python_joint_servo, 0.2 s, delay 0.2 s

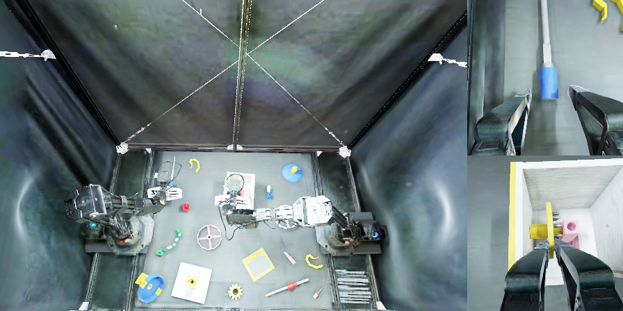R joints -2 34 -11 -47 77 110, 166 8 94, 72 -7 -69, -10 -100 0, 4. L joints 24 -8 67 -103 -40 46, 213 317 36, 67 -1 -74, 0 -100 1, 41. Camera -230 48 1236, 46 -3 -89, 0 -100 3
right.servo_j([-0.035, 0.594, -0.192, -0.822, 1.336, 1.922])
right.gripper.move(0.004)
left.servo_j([0.416, -0.135, 1.167, -1.792, -0.693, 0.811])
left.gripper.move(0.041)

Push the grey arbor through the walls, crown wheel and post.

right.gripper.move(0.000)
left.servo_j([0.468, -0.065, 1.167, -1.668, -0.656, 0.716])
left.gripper.move(0.042)
